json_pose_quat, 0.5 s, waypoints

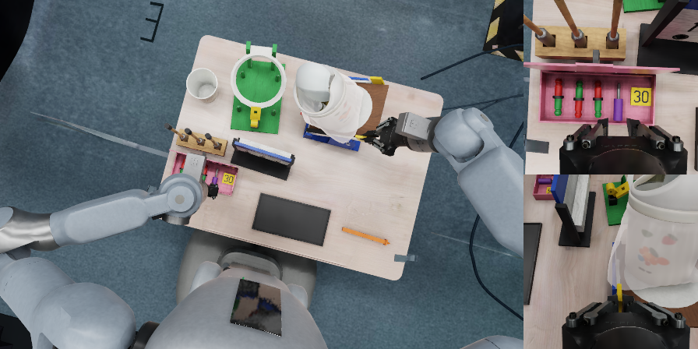R 480 -189 170, 0 41 -91, 100 1 0, 7. L 248 190 75, 9 -3 -100, 4 -100 4, 26. Camera 273 36 1138, 4 1 -100, 26 -97 0
{"right": {"position": [0.480, -0.189, 0.170], "rotation": [0.149, -0.688, -0.694, -0.150], "gripper": 0.007}, "left": {"position": [0.248, 0.190, 0.075], "rotation": [0.017, 0.999, 0.019, 0.046], "gripper": 0.026}}

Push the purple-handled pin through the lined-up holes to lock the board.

{"right": {"position": [0.480, -0.190, 0.170], "rotation": [0.149, -0.687, -0.695, -0.151], "gripper": 0.000}, "left": {"position": [0.251, 0.185, 0.063], "rotation": [0.003, 0.999, 0.019, 0.037]}}
